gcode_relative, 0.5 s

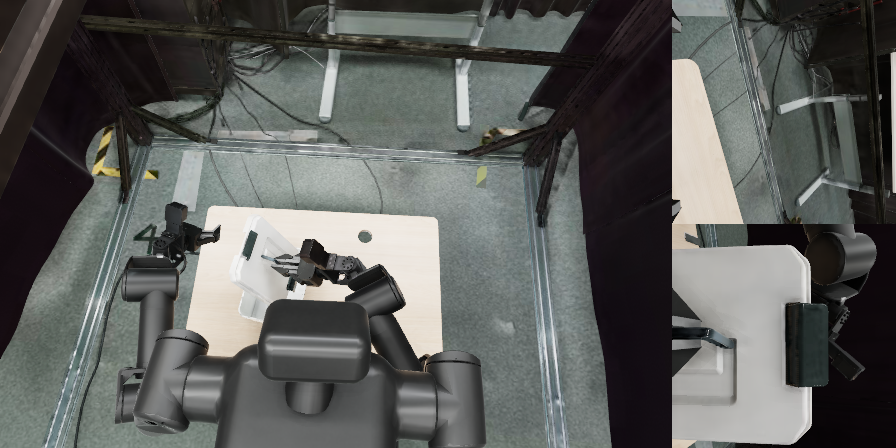R 311 128 315, 13 91 -40, 99 -16 -3, 9. L 463 378 211, 78 -22 -59, -27 -96 -1, 107. Camera -14 -37 1379, 39 3 -92, 7 -100 0

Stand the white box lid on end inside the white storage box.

T1 G91 G1 X2.6 Y28.4 Z-5.9 A5.9 B-2.0 C1.1 S0.0
T2 G91 G1 X0.0 Y-0.4 Z-0.2
